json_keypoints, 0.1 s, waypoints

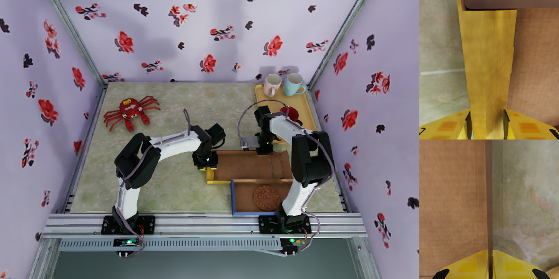R 310 -242 33, 1 -2 -100, 100 0 1, 2. L 232 -8 31, -7 -18 -98, 0 -98 18, 25. Camera -174 2 949, 51 -1 -86, -1 -100 1
{"right": {"points": [308.7, -240.3, 152.5, 298.8, -242.2, 32.4, 321.2, -242.1, 32.7]}, "left": {"points": [239.8, 13.0, 148.5, 231.7, -30.2, 34.7, 231.6, 13.8, 26.8]}}

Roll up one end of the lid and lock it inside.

{"right": {"points": [303.8, -240.4, 150.6, 293.2, -240.2, 30.6, 313.2, -240.0, 30.5]}, "left": {"points": [239.6, -2.4, 146.4, 239.2, -17.7, 26.6, 239.1, 9.1, 26.2]}}
